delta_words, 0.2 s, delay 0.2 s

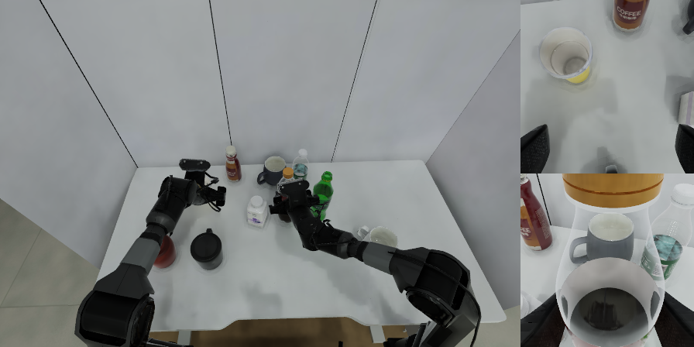R 72 683 472, -17 47 87, 97 -5 22, 61. L -176 663 452, 5 85 52, 99 0 -10, 91. Camera 844, -2 78 63, 100 2 0

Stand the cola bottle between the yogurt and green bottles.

R right 2 down 8 near 5 tipaway 2 cw 2 tipleft 3 close 10 L left 28 down 22 away 59 ccw 5 open 1
